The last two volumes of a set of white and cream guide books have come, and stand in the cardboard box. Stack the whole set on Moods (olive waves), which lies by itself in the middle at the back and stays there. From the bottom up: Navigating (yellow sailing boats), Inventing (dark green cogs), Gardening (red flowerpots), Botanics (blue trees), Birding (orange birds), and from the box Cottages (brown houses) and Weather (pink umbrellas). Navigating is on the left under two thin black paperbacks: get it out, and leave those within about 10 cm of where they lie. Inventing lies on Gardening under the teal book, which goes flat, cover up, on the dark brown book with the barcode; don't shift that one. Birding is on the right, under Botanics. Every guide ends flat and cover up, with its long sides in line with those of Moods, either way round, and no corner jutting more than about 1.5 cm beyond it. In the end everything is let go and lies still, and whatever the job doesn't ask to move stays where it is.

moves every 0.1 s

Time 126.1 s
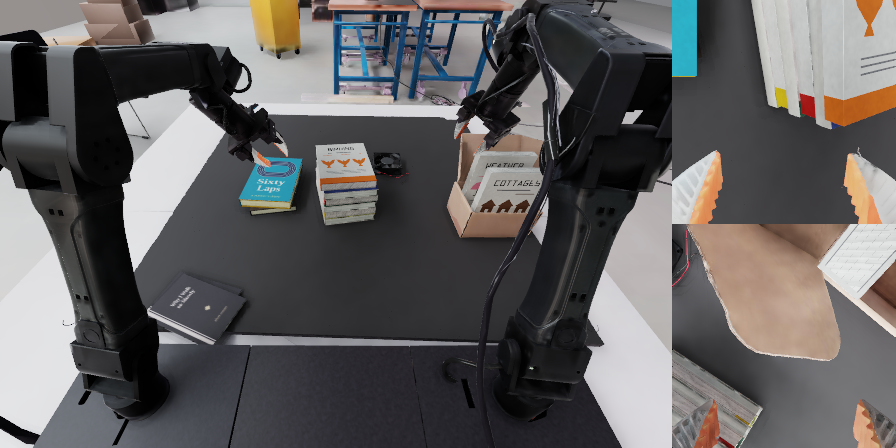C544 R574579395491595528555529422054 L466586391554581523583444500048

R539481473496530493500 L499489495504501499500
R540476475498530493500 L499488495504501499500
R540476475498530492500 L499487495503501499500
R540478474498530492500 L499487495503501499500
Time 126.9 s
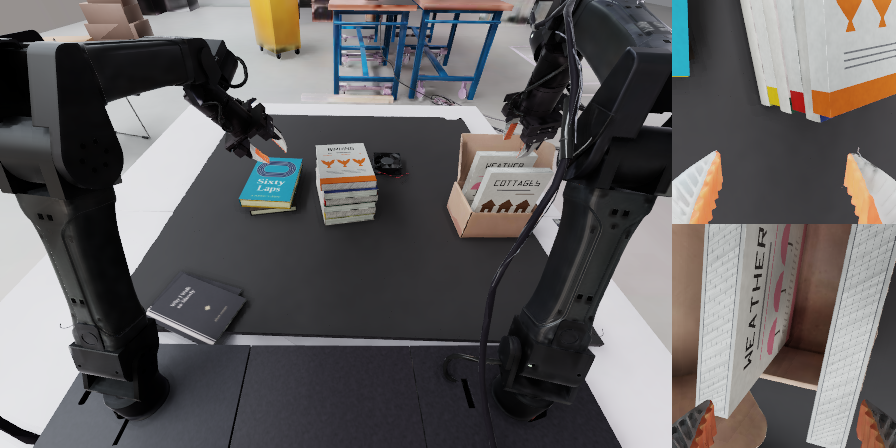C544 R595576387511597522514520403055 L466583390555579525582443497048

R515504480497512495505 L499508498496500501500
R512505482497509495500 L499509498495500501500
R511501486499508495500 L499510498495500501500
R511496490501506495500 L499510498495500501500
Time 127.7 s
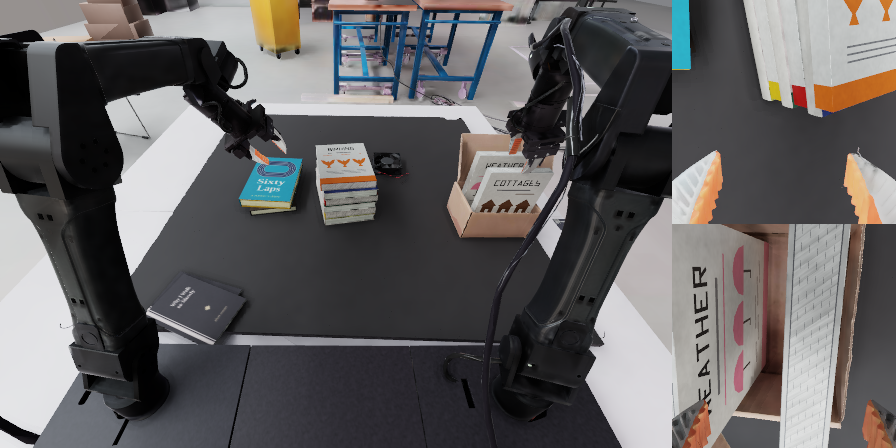C544 R599583384515598515503514401059 L466583389555580524583444497048

R507492490501504496500 L499512500495499501500
R506491490501503496500 L499512500495499501500
R505489491501503496500 L499512500495499501500
R504489490501503496500 L499511500496499501500
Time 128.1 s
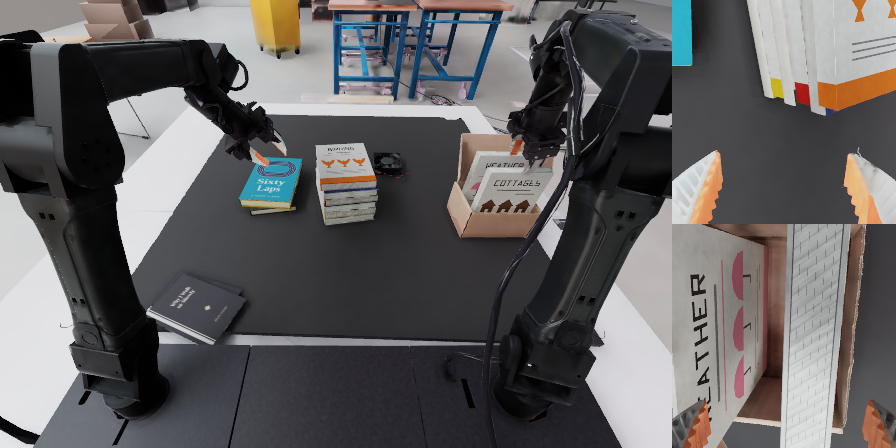C544 R600583384516598515502515401059 L466585389555581522583444499048

R504489490500503496500 L499508501
R503490491500502496500 L499503501
R502495494
R501500495
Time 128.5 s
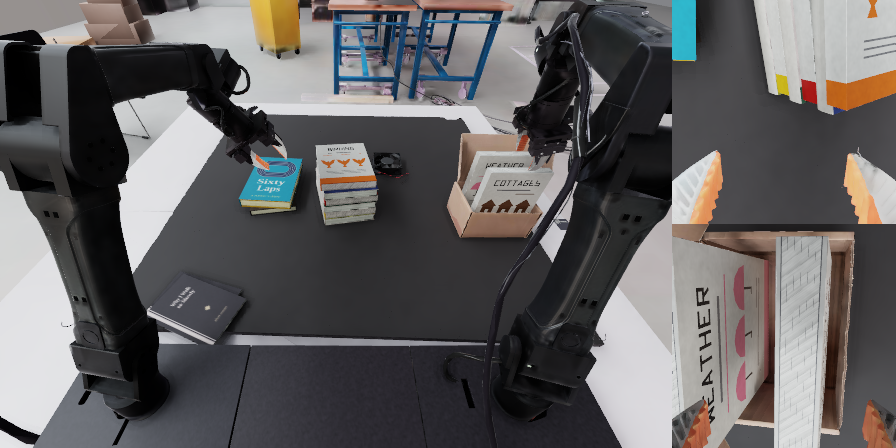C544 R601580382520597516501517401059 L466586389555581521583444500048

R499503497
R499503498
R498502499
R499502499
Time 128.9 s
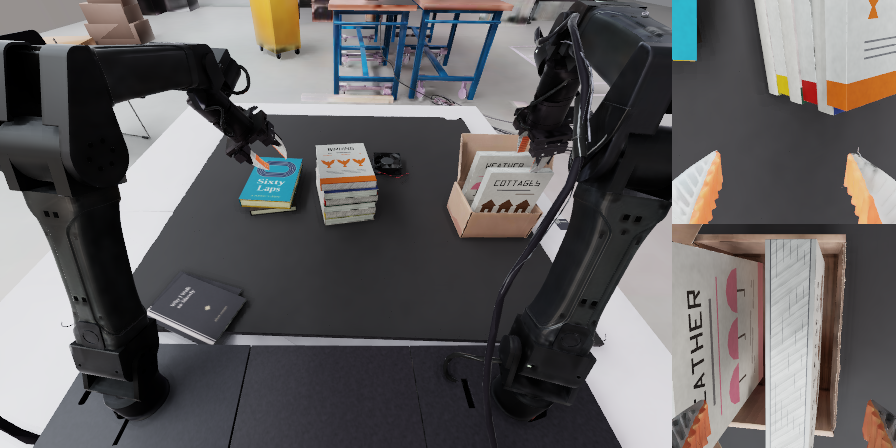C544 R601580381520597515501515401059 L466586389554581521583444500048

R499502500
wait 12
R500503501
R500504501500500501500
R499506501
R499507502
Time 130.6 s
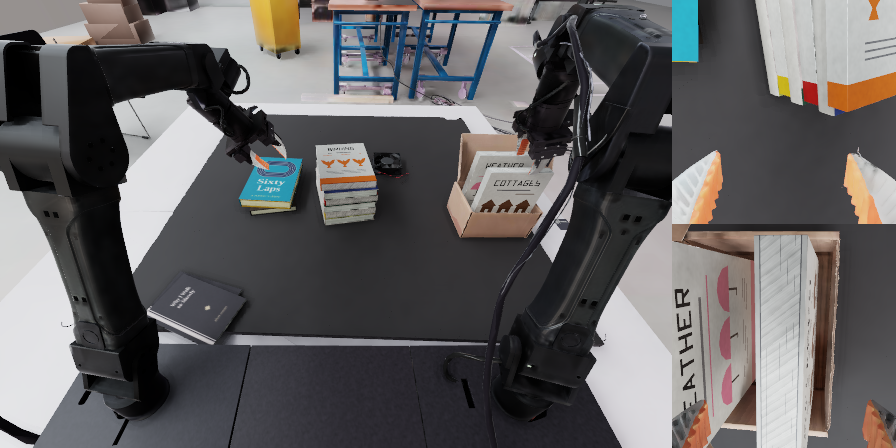C544 R601582380520597513500513401059 L466586389554581521583445500048

R499508504
R500508505503500501500
R500508506504500501500
R500507506504500500500
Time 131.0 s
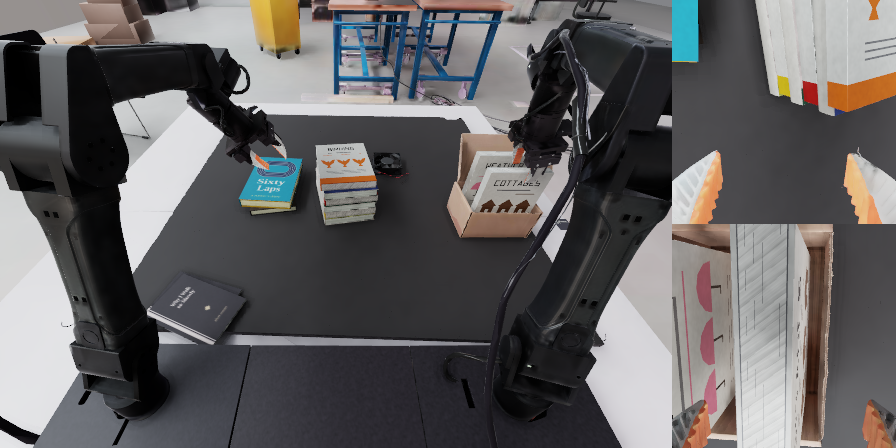C544 R601587380519598511500511401059 L466586389554581521583445500048

R500504507505500500500
R500502507506500500500
R500502507506500500500
R500501506506500500500
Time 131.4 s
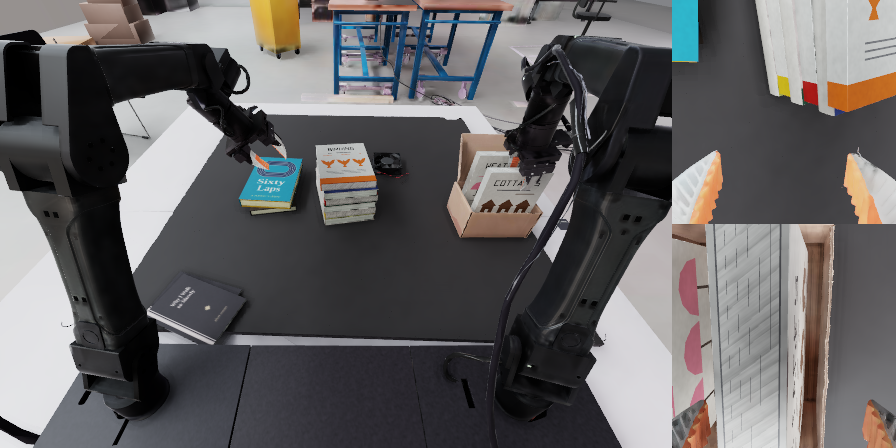C544 R601592380518598510500510400059 L466586389554581521583445500048

R500505505503500499485
R500509503500500499485
R501507501498500499476
R502507499495500499483
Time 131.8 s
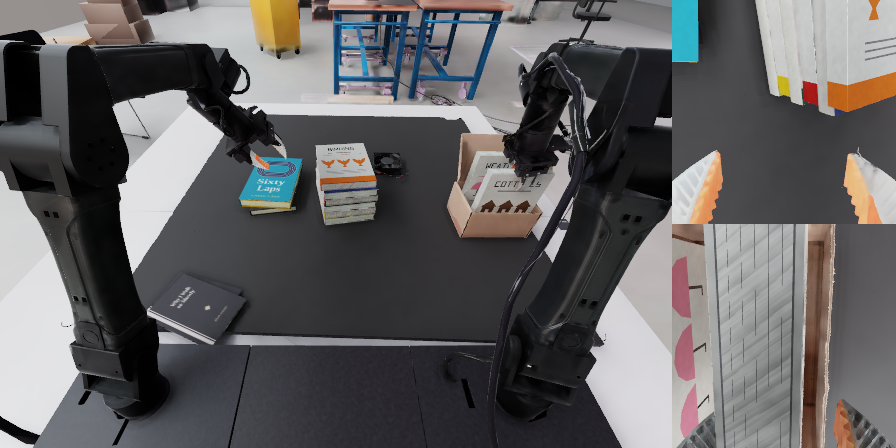C544 R601594380518598509500509400033 L466586389554581521583445500048

R502506499495500499462
R503504500497500499471
R503500500498500499479
R503500500498500499479
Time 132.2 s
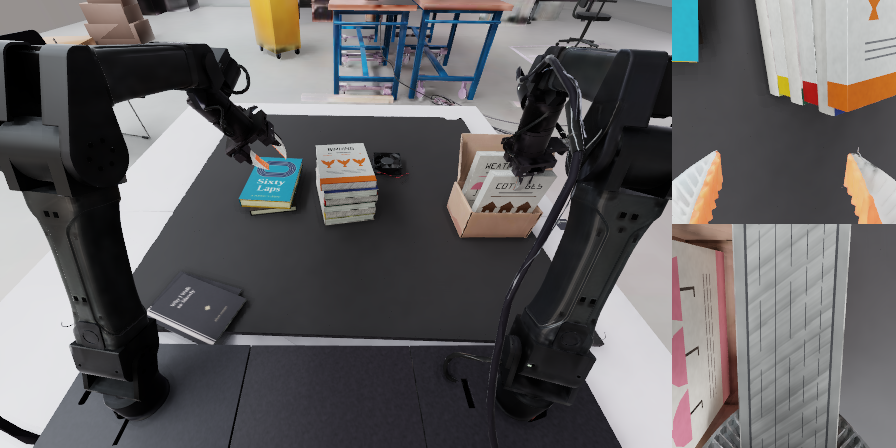C544 R601596380518598507500507400022 L466586389554581521583445500048

R502500500498500499478
R504493502501500497490
R507485504504500495490
R507479502506501496490
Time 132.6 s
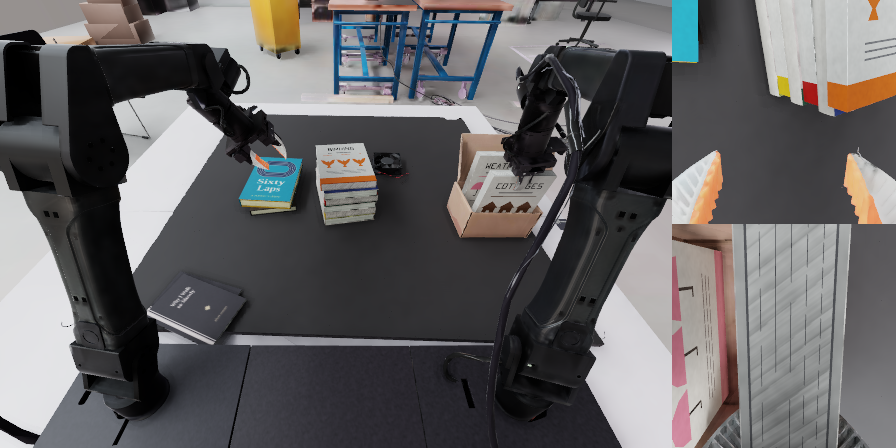C544 R601596380518598506500506400022 L466586389554581521583444500048

R506472500508501496490
R505461495512500496490
R504450490516500496490
R503441484521500497490
R504437483524500497490
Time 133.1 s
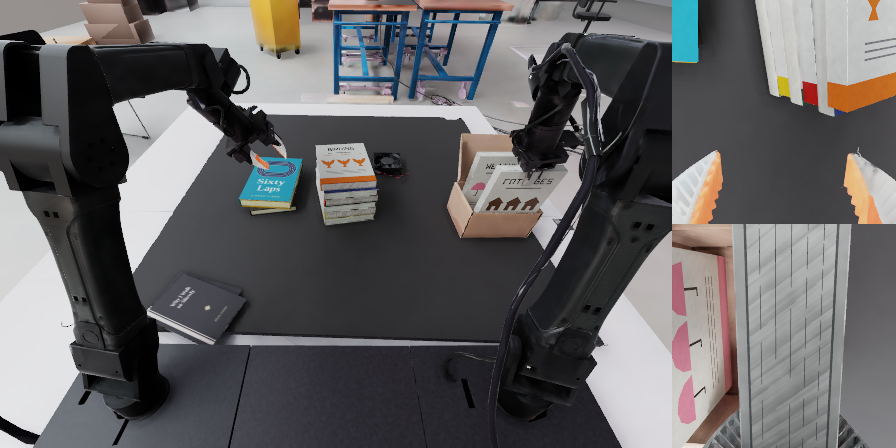C544 R601587375519597514499514401022 L466586389554581521583444500048

R502441482526499498490
R501448482527498499490
R500454481529498499490
R500455480531498499490
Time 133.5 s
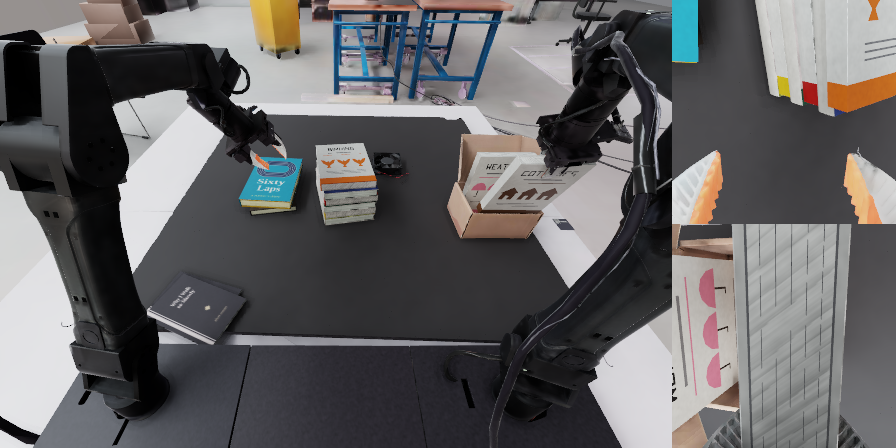C544 R601577366519593532498533406022 L466586389554581521583444500048

R500462490525497498490
R501468501519497498490
R501474515515496497490
R501479518513497497490
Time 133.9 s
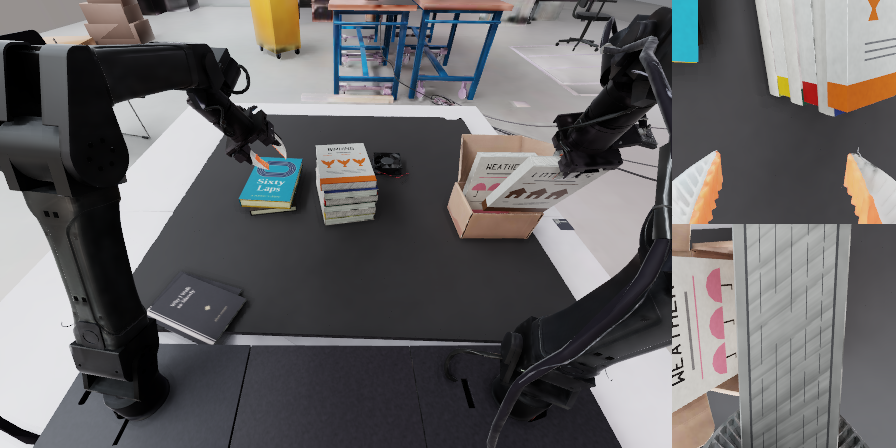C544 R601573360518590539497540409022 L466586389554581521583444500048

R502479518513497497490
R503479517513498497490
R503480516512498497490
R503481514511499497490
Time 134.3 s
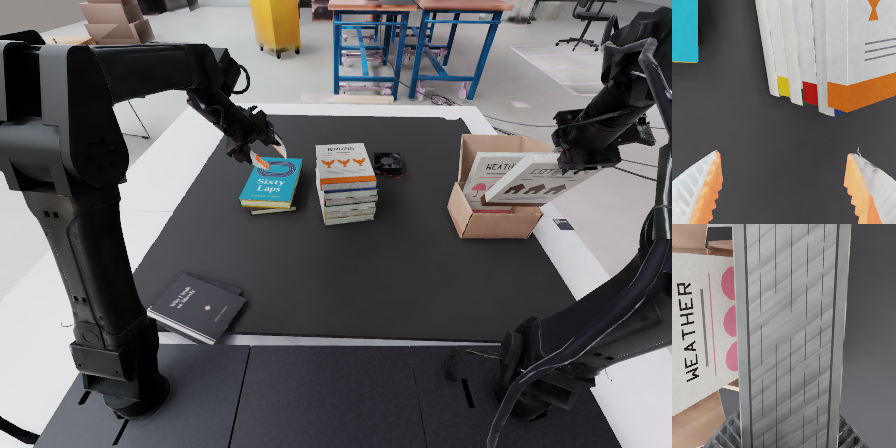C544 R601572362518588543499544410022 L466586389554581521583444500048

R502484510509499497490
R502487507507500497490
R502491504504500498490
R501497502
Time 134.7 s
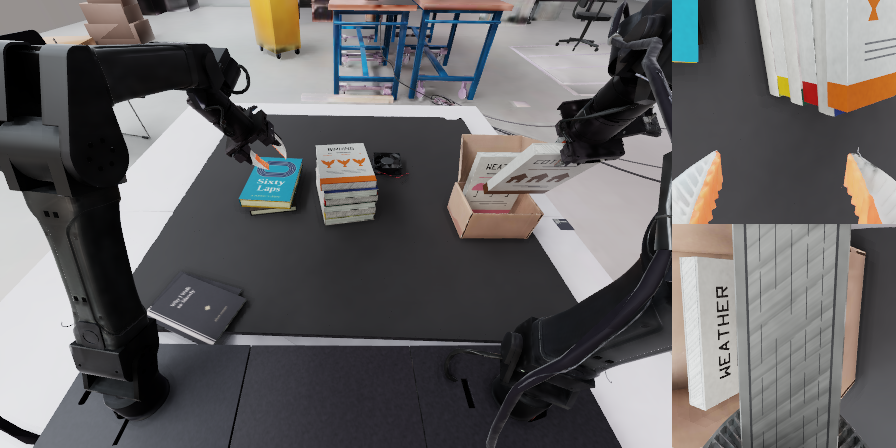C544 R601568364520585549500550414022 L466586389554581521583444500048

hold
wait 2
R501487502501498499490
R501474503502496497490
R501464503502490493490
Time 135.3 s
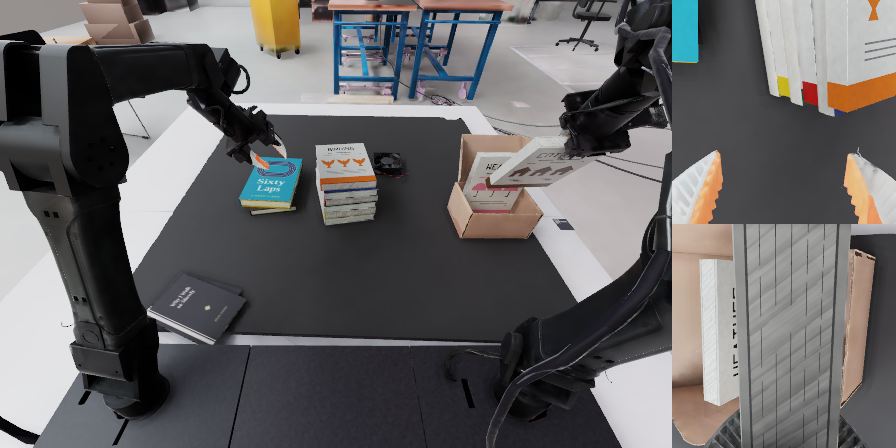C544 R602563365521582553504553415022 L466586389554581521583444500048

R500465501500484490490
R498474498497480489490
R496481496494478488490
R492483498494478487490
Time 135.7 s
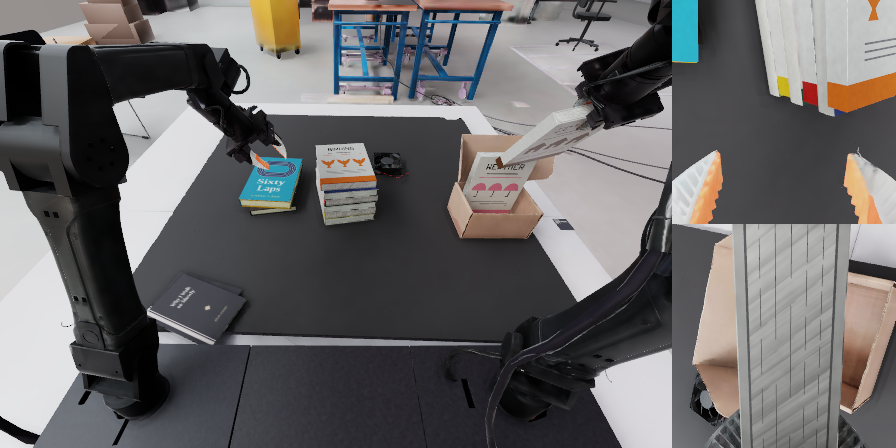C544 R602550366522578559526554420022 L466586389554581521583444500048

R488482500495477486490
R482485504496477485490
R475489507496476485490
R470495510498476484490
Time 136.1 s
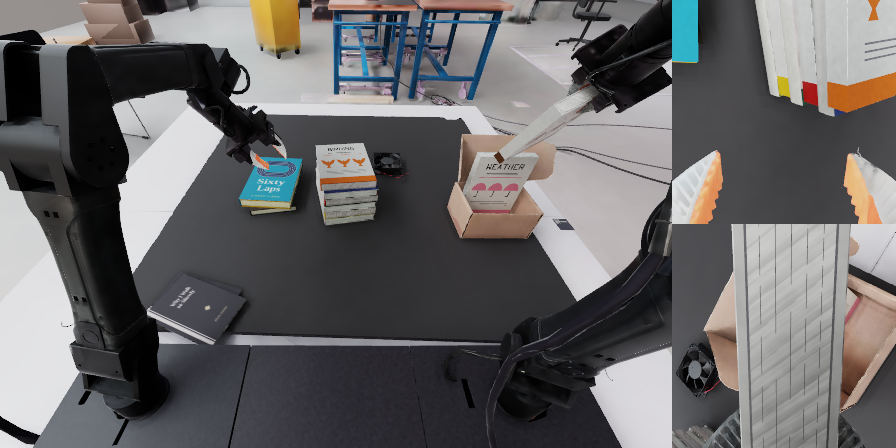C544 R596544368519575563551548428022 L466586389554581521583444500048

R471496509501478483490
R473498509503479482490
R475499510504481481490
R476499513505481481490
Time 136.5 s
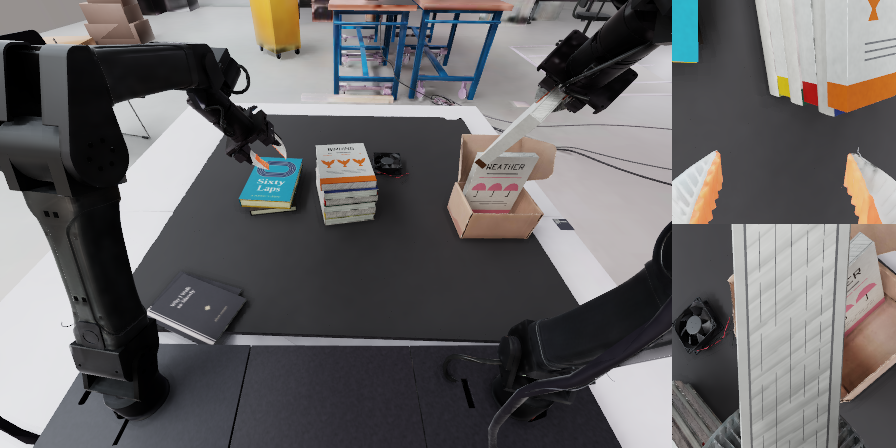C544 R585545369514573567573538443022 L466586389554581521583444500048

R476499516506481481490
R477500517506482481490
R476499517507482480490
R476497517508483480490
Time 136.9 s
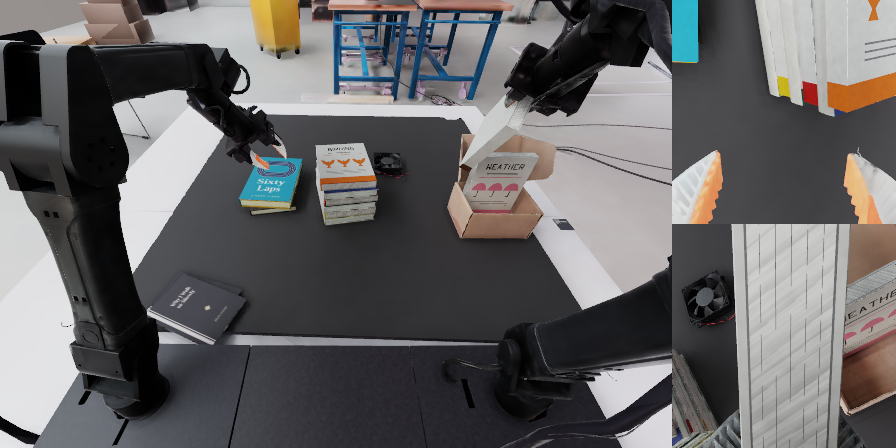C544 R577548373510570570587527460022 L466586389554581521583444500048

R476496517509483480490
R477495517509483480490
R477495517510483480490
R476496518510484480490
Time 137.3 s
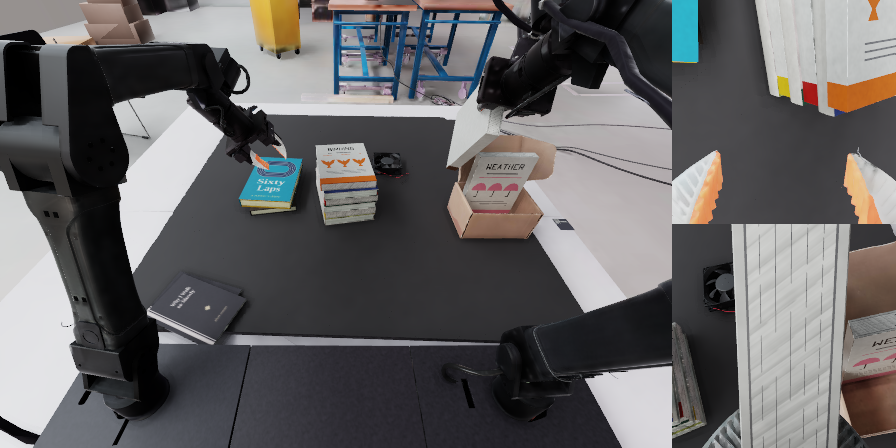C544 R567550376507566575597512480022 L466586389554581521583444500048

R475496518510484480490
R474498520510484480490
R474500522510484480490
R474502523510485479490
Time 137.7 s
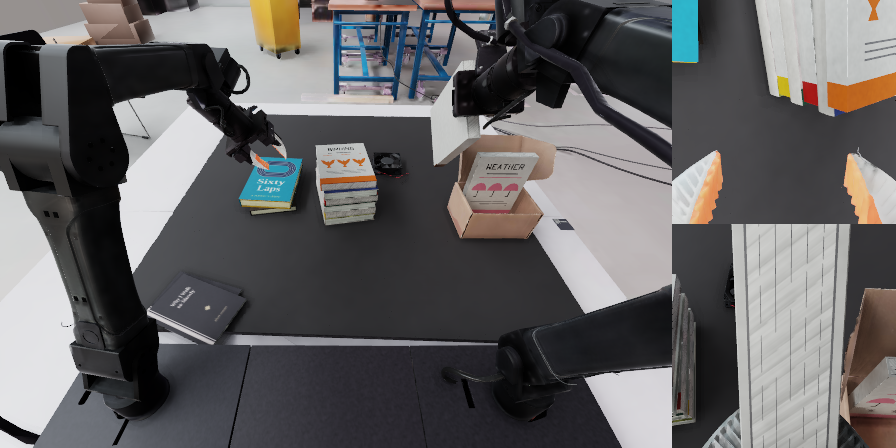C544 R556552380502561579600493504022 L466586389554581521583444500048

R473503523509485479490
R472503523510485479490
R472502522510485480490
R472500521511485480490
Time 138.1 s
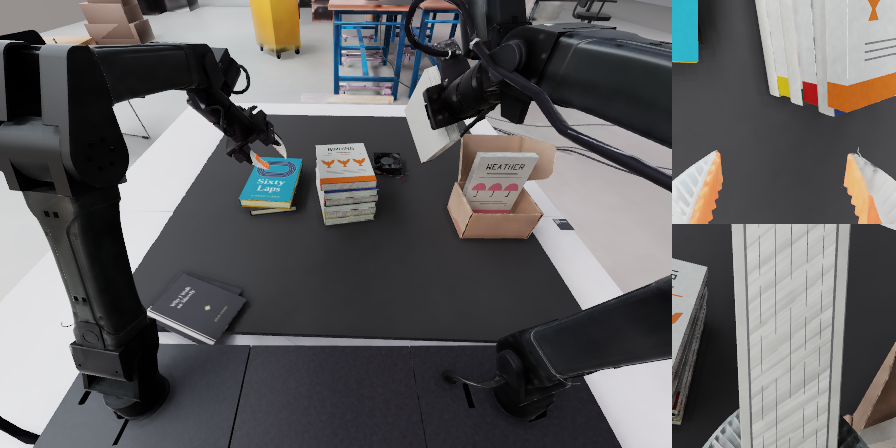C544 R546555384497557582594473522022 L466586389554581521583444500048

R472499522512486480490
R471499522513486480490
R470500521513486480490
R470500521514486480490
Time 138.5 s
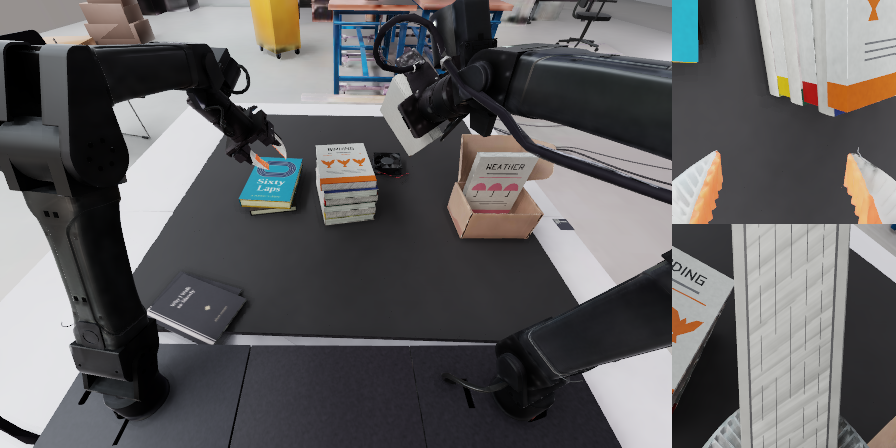C544 R536558388492552585581454536022 L466586389554581521583444500048

R470499521514486480490
R470498521515487480490
R469497521516487480490
R468497520516487481490
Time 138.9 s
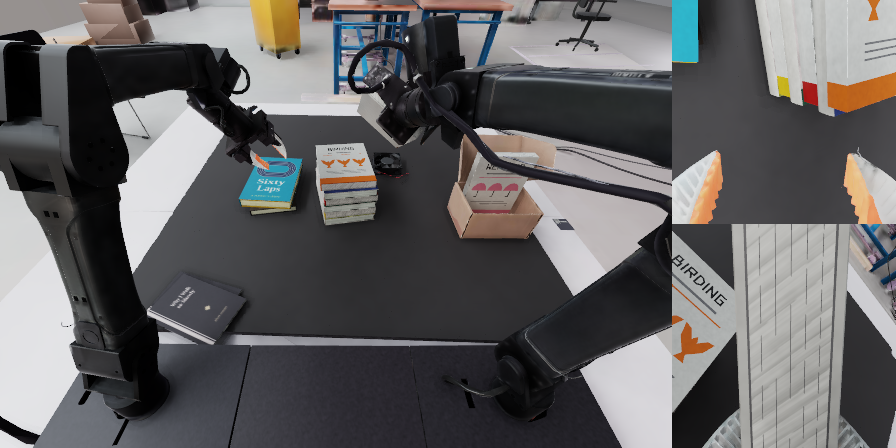C544 R527560392487547587565438543022 L466586389554581521583444500048

R468497520516487481490
R468497520517488481490
R468498519517488481490
R469503518518488482490
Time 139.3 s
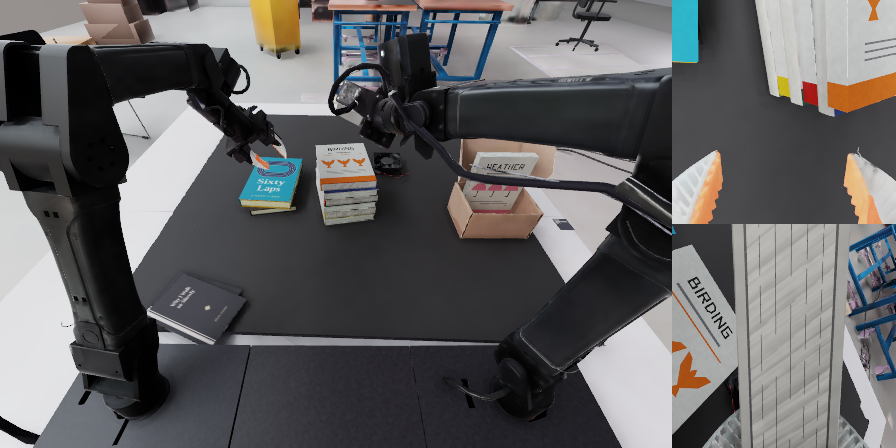C544 R515563396480540589541420545022 L466586389554581521583444500048

R471506517518488482490
R476513515518488482490
R478516513519488482490
R484519509519488483490
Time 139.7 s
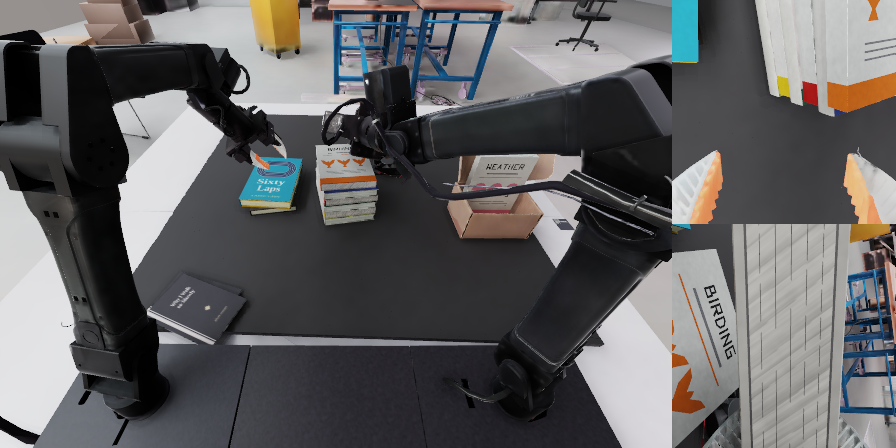C544 R509572399476535590517410540022 L466586389554581521583444500048

R487516507518488485490
R489508505516490489490
R491501505515492494490
R493497505513494498490
